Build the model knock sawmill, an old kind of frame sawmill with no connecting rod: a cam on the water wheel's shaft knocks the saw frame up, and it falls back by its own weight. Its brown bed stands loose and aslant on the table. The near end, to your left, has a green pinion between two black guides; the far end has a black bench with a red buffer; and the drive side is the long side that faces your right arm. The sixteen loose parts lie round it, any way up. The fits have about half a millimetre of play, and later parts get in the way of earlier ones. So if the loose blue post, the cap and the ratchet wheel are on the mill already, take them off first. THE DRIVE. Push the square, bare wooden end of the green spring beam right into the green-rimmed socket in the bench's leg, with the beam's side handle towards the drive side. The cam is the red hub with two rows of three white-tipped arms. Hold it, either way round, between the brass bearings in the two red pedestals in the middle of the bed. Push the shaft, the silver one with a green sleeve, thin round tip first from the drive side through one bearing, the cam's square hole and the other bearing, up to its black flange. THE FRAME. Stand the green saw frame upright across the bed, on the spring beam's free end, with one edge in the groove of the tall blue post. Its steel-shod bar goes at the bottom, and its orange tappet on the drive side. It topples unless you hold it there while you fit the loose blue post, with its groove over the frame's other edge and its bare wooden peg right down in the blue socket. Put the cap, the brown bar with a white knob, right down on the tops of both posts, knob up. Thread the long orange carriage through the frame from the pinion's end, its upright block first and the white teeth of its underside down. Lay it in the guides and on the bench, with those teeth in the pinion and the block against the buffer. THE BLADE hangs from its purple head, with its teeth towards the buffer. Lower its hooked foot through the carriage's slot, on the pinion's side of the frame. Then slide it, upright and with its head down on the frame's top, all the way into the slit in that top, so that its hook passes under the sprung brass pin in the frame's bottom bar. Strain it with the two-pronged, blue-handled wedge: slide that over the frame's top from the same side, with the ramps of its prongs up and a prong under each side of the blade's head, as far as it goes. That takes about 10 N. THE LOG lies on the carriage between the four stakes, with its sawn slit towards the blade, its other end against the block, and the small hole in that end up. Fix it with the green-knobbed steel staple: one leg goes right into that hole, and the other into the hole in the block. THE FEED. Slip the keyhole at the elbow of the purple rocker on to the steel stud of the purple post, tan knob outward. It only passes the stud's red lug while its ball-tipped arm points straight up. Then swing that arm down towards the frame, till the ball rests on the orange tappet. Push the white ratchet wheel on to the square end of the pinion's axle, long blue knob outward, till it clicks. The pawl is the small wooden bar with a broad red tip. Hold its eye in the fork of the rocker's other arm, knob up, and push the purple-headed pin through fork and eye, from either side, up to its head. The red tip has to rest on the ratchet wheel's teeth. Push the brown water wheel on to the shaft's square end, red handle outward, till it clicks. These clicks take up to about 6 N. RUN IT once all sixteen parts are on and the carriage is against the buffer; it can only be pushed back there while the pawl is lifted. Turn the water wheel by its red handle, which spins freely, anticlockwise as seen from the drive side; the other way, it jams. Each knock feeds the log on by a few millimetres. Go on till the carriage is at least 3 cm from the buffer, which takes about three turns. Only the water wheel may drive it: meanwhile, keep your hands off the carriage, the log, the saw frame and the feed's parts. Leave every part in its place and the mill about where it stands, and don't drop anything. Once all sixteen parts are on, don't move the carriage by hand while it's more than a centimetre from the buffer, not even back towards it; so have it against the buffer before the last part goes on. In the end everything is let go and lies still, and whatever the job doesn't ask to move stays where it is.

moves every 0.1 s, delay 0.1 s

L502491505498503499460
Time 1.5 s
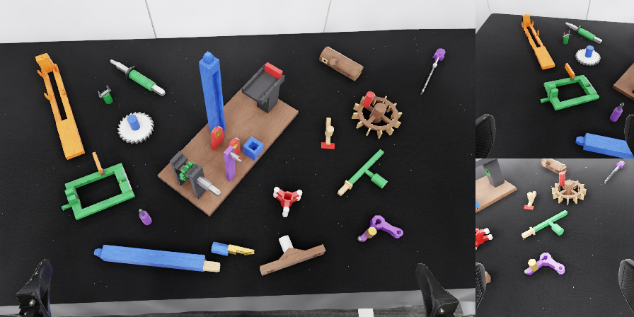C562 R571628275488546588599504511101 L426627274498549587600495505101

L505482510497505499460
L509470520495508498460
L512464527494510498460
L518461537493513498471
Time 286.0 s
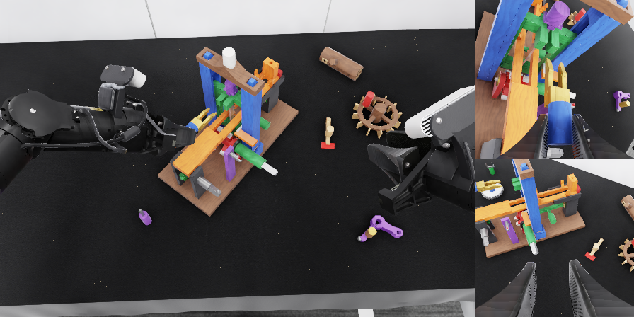C562 R542601304456560567585502553024 L482630325573562530566449445017

L507497509
L507497509
L506498508
L504497506
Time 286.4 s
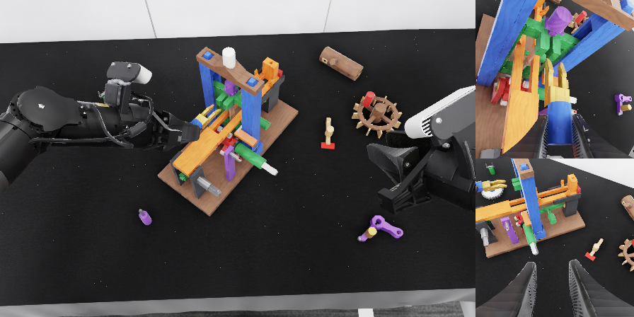C562 R542601304456560567585502553024 L483631327573562530566448445017

L503496504
L502494503
L502494503
L502494503
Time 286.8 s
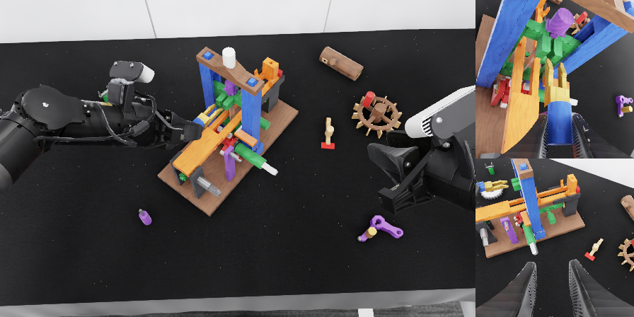C562 R542601304457560567585502553024 L484631328573562530566448445017

L501495502
L501496502
L501497501
L500498501
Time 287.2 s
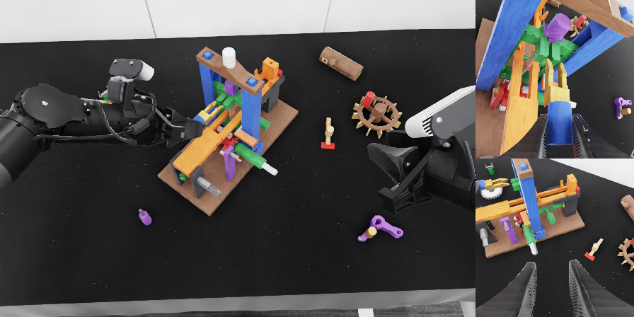C562 R542601304457560568585502553024 L484630329573561531566448445017

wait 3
L501501502
L503502504
L504503505
L504504506
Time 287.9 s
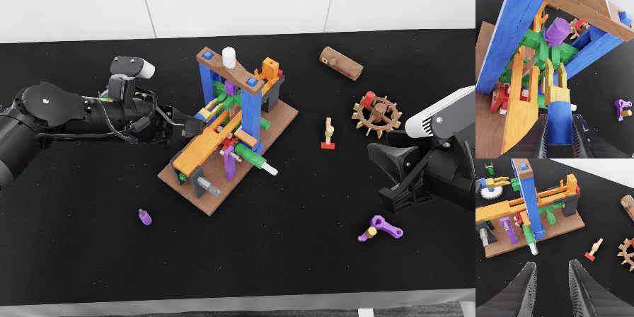C562 R542601304457560568585502553024 L485630330573561531566449445017

L505503506499500499490
L505503506
L505502506
L505502505
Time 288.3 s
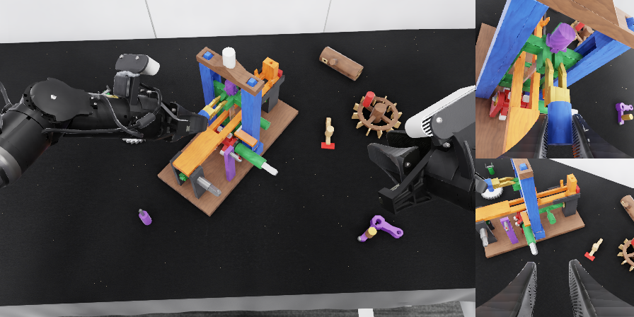C562 R542601304457560568585502553024 L486631332574560530565448445017

L505502506
L506502506
L506501506
L506501505
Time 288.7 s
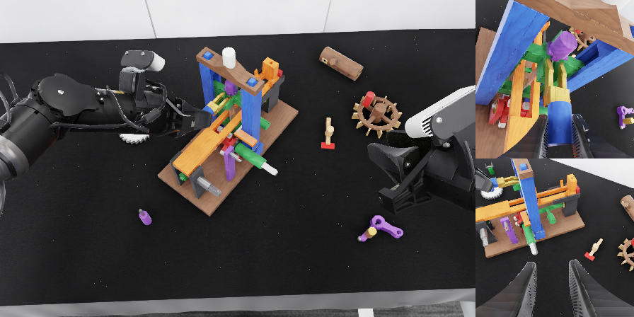C562 R542601304457560568585502553024 L488631334574560531565448444017

L505501505
L505501505
L505501506
L505501506
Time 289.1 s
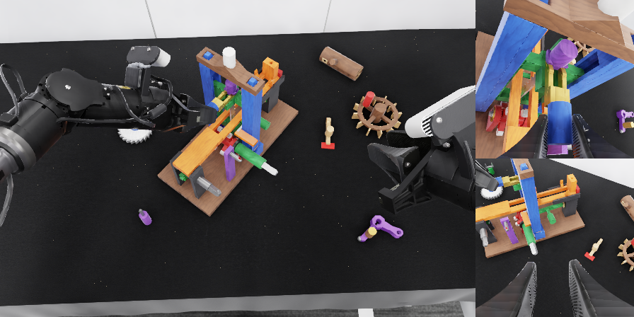C562 R542601304457560568585502553024 L489631336574560530565448445017

L505501506
L506501507
L507501508
L508501509
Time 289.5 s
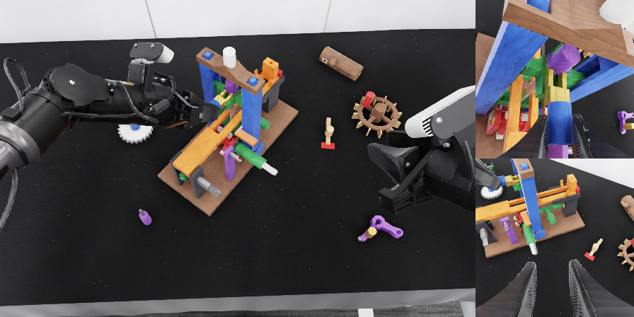C562 R542601304457560568585502553024 L490631337574560530565448444017

L508501509
L509501509
L508501508
L507501507
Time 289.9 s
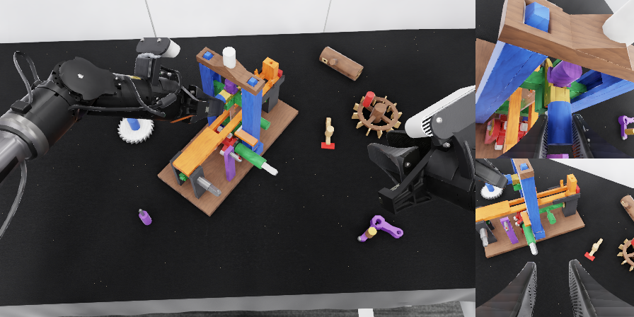C562 R542601304457560568585502553024 L492631340574560530565448445017

L506501507
L508501509
L508501509
L509501510
